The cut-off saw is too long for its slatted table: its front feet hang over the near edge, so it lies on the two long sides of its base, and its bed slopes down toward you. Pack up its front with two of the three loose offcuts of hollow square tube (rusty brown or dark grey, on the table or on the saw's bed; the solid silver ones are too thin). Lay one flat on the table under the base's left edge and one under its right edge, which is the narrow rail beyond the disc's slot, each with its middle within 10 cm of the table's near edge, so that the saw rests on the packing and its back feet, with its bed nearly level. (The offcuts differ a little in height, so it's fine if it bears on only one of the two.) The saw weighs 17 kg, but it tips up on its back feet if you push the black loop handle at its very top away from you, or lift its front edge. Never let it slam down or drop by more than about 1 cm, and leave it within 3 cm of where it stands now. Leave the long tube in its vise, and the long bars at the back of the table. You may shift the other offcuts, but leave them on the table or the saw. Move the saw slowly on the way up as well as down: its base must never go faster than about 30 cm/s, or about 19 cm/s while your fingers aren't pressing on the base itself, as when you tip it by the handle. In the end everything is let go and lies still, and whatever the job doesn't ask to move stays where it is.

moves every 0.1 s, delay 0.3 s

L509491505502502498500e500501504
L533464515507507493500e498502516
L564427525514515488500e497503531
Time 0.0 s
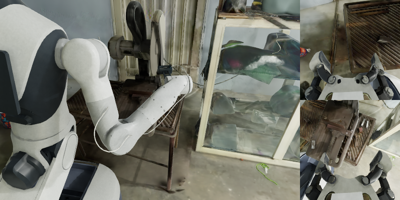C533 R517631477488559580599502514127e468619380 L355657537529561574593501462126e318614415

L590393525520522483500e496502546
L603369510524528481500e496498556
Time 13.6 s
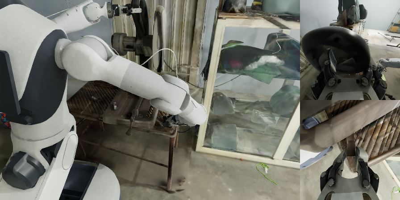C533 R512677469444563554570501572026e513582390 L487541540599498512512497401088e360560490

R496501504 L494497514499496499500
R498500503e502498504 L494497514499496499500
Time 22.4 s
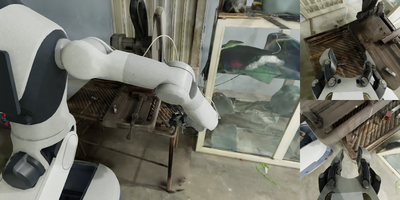C533 R522665460448553566579501561039e516570387 L417641539556556561576493436085e308590477

L485522497499498504500e499502498
L497504500
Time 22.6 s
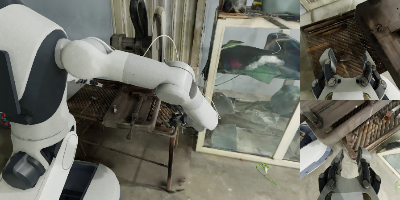C533 R522665460448553566579501561039e516570387 L407662537547565560579499439085e308592475

hold
hold
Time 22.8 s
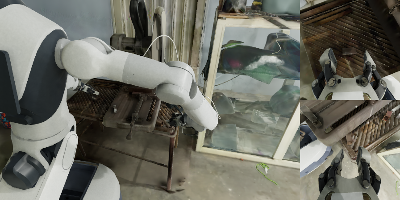C533 R522665460448553566579501561039e516570387 L403668536544567560580501441085e308593475

hold
hold
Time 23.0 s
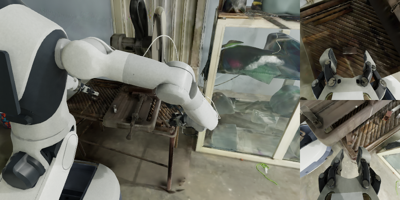C533 R522665460448553566579501561039e516570387 L403668536544567560580501441085e308593475

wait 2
L501506502500500500507
L502511503500500500507
L502517502499500500505
L502518501
L501516502
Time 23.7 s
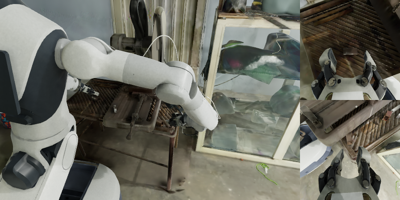C533 R522665460448553566579501561039e516570387 L403670537544566561580501441091e309593475

L502513501
L501511500
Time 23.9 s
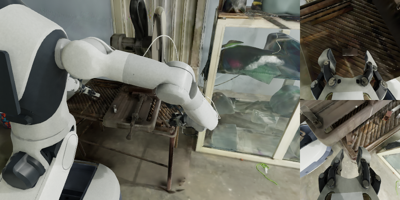C533 R522665460448553566579501561039e516570387 L404673538544567560580501441092e311594474

L500509499
L500509498
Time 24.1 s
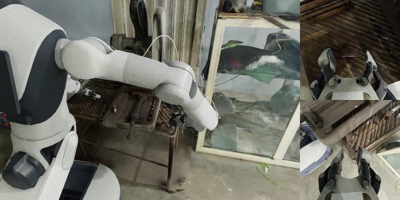C533 R522665460448553566579501561039e516570387 L404675538544567560580501441092e312595474

L500509498
L501508498
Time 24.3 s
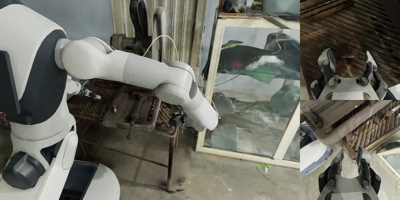C533 R522665460448553566579501561039e516570387 L404677538544567560580501441092e313596473

L500507498
L500505498
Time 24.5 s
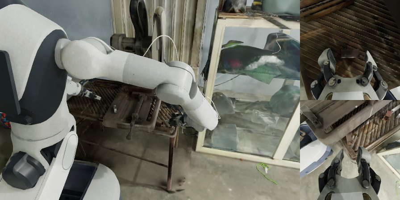C533 R522665460448553566579501561039e516570387 L404678538544567560580501441092e314596473

L500503498
L501502498
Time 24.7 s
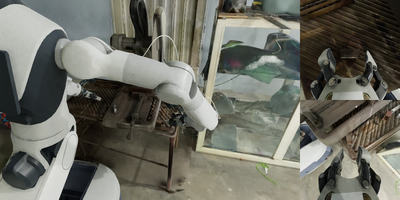C533 R522665460448553566579501561039e516570387 L404680538544567560581501441092e314597473

L501501498
L500501498
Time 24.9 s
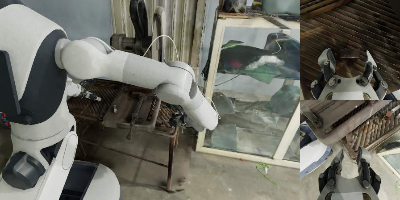C533 R522665460448553566579501561039e516570387 L404680538544567560581501441092e315597473

L500501498
hold
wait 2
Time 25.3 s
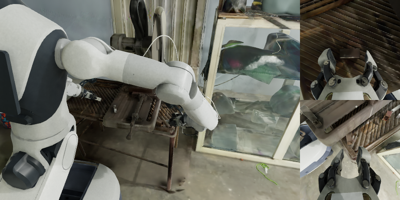C533 R522665460448553566579501561039e516570387 L404680538544567560580501441092e315597473

hold
L500500500500499500460
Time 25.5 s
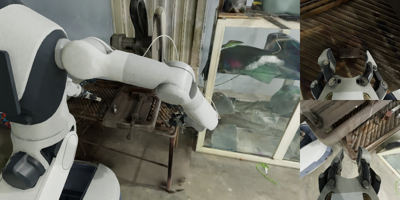C533 R522665460448553566579501561039e516570387 L404680538544567560580500441092e315597473

L500500500500499500460
L501500500500500500460
L501499501500500500460
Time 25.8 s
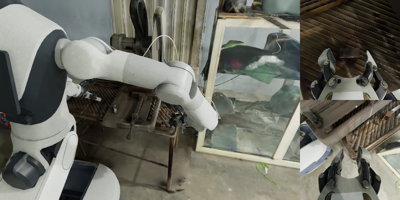C533 R522665460448553566579501561039e516570387 L404680538543567560581501441080e315597473

L501499501500500500460
L500499501500500500460
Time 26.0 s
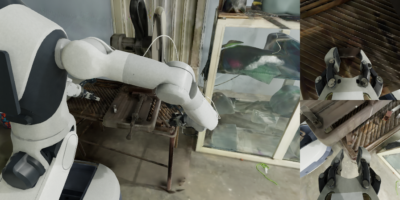C533 R522665460448553566579501561039e516570387 L404681538543567560581501441060e315597473

L500499501
hold
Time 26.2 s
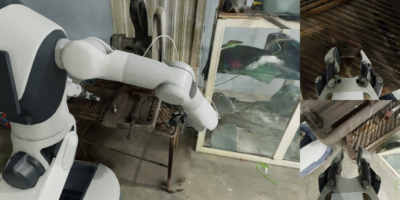C533 R522665460448553566579501561039e516570387 L404681538544567560581500441060e315597473

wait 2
L501495499501502500490
L502490497501504500490
L504483492501507500490
L506478489501509499490
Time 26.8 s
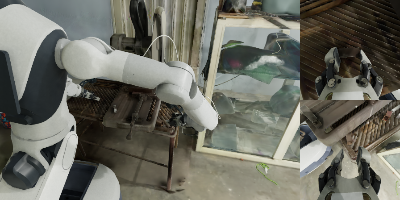C533 R522665460448553566579501561039e516570387 L404680538544567560580501440060e314597473

L509481486501512499490
L510487483501515500490
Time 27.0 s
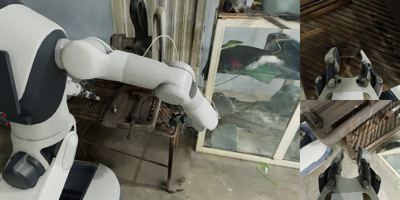C533 R522665460448553566579501561039e516570387 L405677536546567558578501437060e312595474

L510493480501517500490
L510496479500518500490
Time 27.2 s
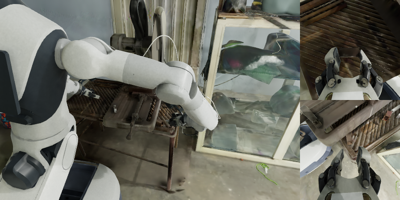C533 R522665460448553566579501561039e516570387 L407672534552566554572500431060e309593475

L510498478500519500490
L511498479501518500490
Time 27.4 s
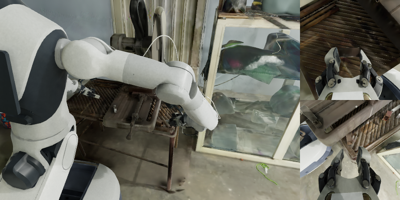C533 R522665460448553566579501561039e516570387 L409671530558566548563501422060e307591476

L511501479501518501490
L511503478500518501490
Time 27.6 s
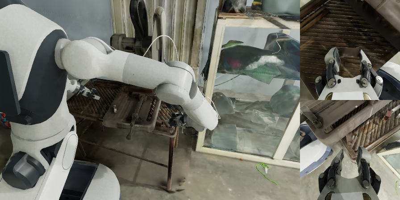C533 R522665460448553566579501561039e516570387 L412670525565566539551500414060e306589477

L511505479500518500490
L512506478501518500490
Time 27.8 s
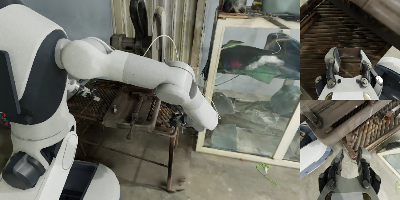C533 R522665460448553566579501561039e516570387 L414670521569566530540501408060e307588478

L511508478501518501490
L511509478500518500490
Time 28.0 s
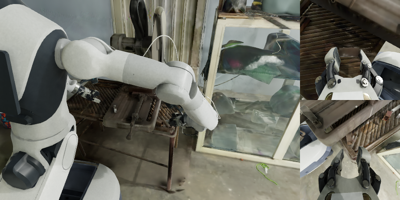C533 R522665460448553566579501561039e516570387 L417671516573565520527500404060e308587480

L512510481500517500490
L513512483500516501490
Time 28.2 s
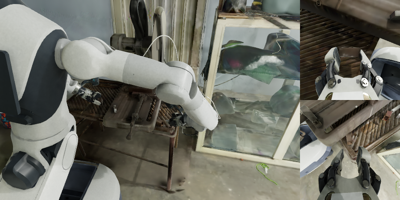C533 R522665460448553566579501561039e516570387 L419672511575566511514501401060e310587481

L516511488501513501490
L516510493501510500490
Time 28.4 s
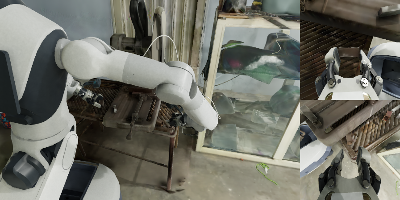C533 R522665460448553566579501561039e516570387 L422674507576565501501500400060e314587482

L513508496500507500490
L510507498500504501490
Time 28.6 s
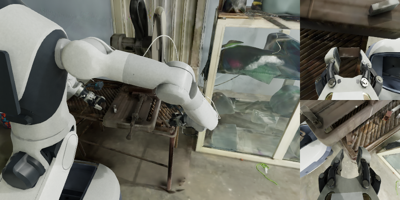C533 R522665460448553566579501561039e516570387 L425676504575566493491501400060e319587483

L509506498500503501490
L509504497
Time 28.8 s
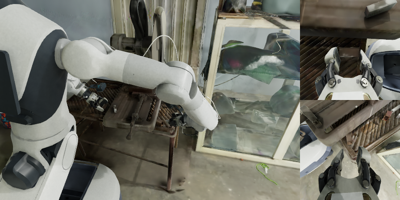C533 R522665460448553566579501561039e516570387 L429677503575565489485501401060e323588483

L507504498501502500490
L506503498
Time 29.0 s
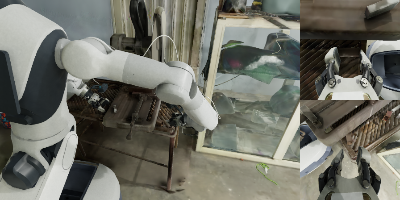C533 R522665460448553566579501561039e516570387 L430678502574566487483500401060e326588483

L505504498500502500490
L503503498
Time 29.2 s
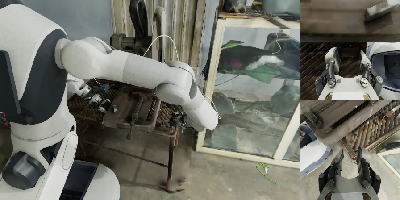C533 R522665460448553566579501561039e516570387 L432679502574566487482501402060e328588483

L502504499
L502504498
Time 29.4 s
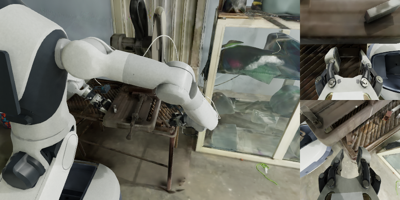C533 R522665460448553566579501561039e516570387 L433679502574565486481501402060e330589483

L502503497
L500503497
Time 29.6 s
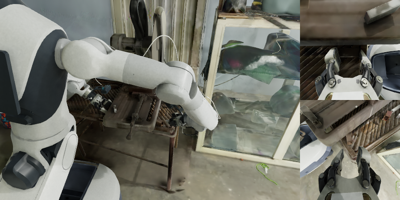C533 R522665460448553566579501561039e516570387 L434680502574565486481501402060e331589483

L499502498
L499502498
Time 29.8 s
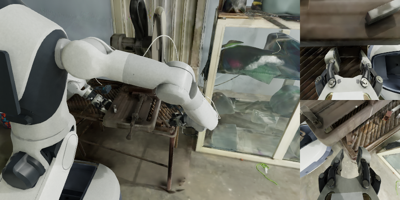C533 R522665460448553566579501561039e516570387 L434680502574565486481501402060e331589483

L499502498
L499502498
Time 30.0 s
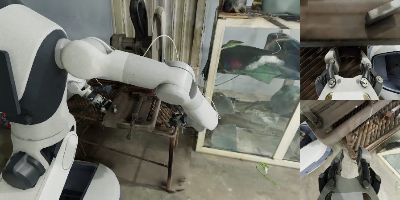C533 R522665460448553566579501561039e516570387 L434680502574565486480501402060e332589483

L500501498
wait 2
L500500499500500500515
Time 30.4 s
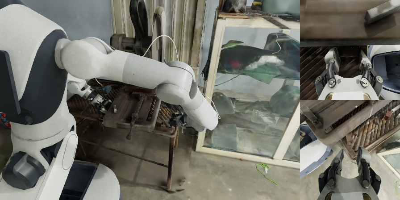C533 R522665460448553566579501561039e516570387 L434680502574566486480501402060e332589482

L500500500500500500515
L500501500500500500513
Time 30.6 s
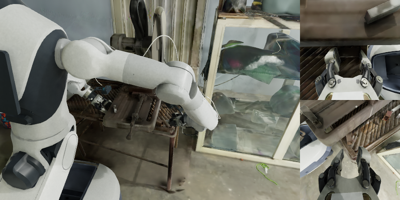C533 R522665460448553566579501561039e516570387 L434680502574566486480501402060e332589482

hold
hold
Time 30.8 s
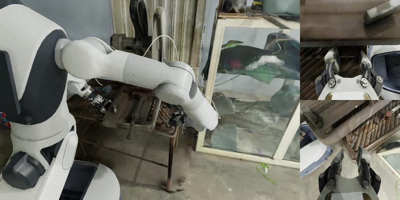C533 R522665460448553566579501561039e516570387 L434680501574565486480501402072e332589482

hold
hold
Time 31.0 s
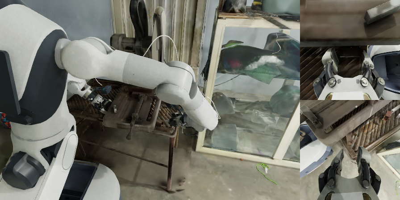C533 R522665460448553566579501561039e516570387 L434680501574566486480501402074e332589482

L496500501
L493499501
L490497502
L490495503
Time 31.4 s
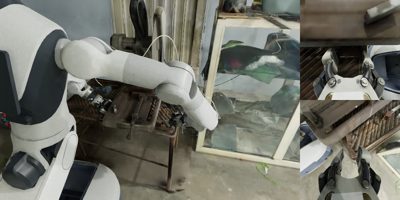C533 R522665460448553566579501561039e516570387 L434680501574565486480501402074e331589482

L491495504
L495496503
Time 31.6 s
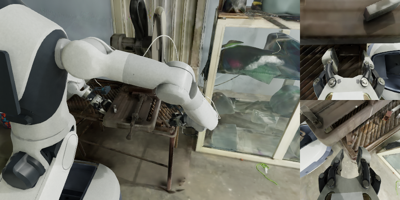C533 R522665460448553566579501561039e516570387 L432680501574565485480501402074e329589483

L493494503
L490491504
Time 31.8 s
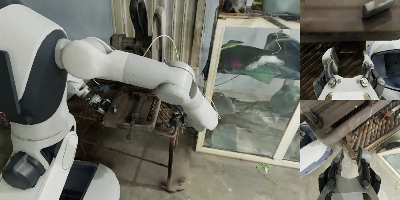C533 R522665460448553566579501561039e516570387 L430679502574566485480501402074e327588483

L492493505
L498496503
